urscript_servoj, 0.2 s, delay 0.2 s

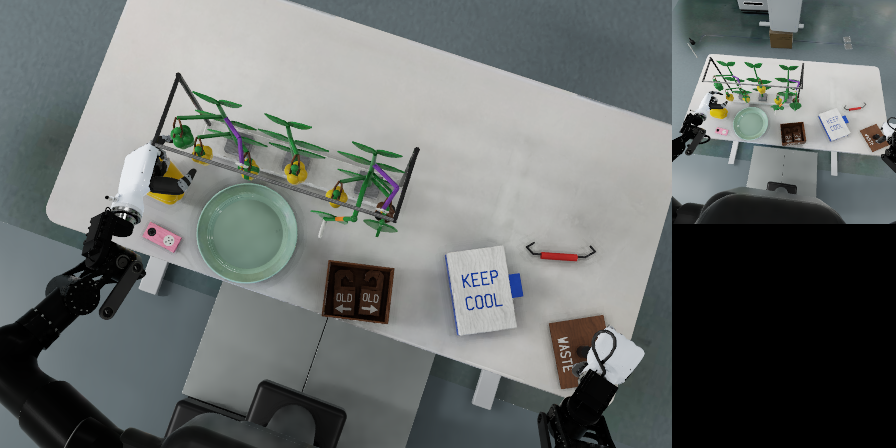R joints 66 -59 -21 79 -71 -7 -31, 402 -480 57, 7 16 -98, 90 -43 0, 71, tips -27 103 191, -28 191 205, -38 125 157, -59 130 148, -79 136 140. L joints -16 46 -49 -86 64 24 19, 476 361 137, 58 -64 -50, 74 68 -1, 49, tips 9 108 197, 10 189 202, 23 127 151, 45 133 146, 66 138 140. Camera 279 -9 1560, 12 5 -99, 35 -94 0
servoj([1.1506, -1.0324, -0.3634, 1.3842, -1.2474, -0.1201, -0.5341]) # right
rq_move(64) # right
set_thumb([-0.027, 0.103, 0.191]) # right
set_index([-0.028, 0.191, 0.205]) # right
set_middle([-0.038, 0.125, 0.157]) # right
set_ring([-0.059, 0.130, 0.148]) # right
set_little([-0.079, 0.136, 0.140]) # right
servoj([-0.2774, 0.8029, -0.8565, -1.5037, 1.1108, 0.4191, 0.3376]) # left
rq_move(122) # left
set_thumb([0.009, 0.108, 0.197]) # left
set_index([0.010, 0.189, 0.202]) # left
set_middle([0.023, 0.127, 0.151]) # left
set_ring([0.045, 0.133, 0.146]) # left
set_little([0.066, 0.138, 0.140]) # left

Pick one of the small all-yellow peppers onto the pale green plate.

rq_move(54) # right
set_index([-0.029, 0.190, 0.205]) # right
servoj([-0.3147, 0.7457, -0.8386, -1.4582, 1.1413, 0.4207, 0.3524]) # left
rq_move(104) # left
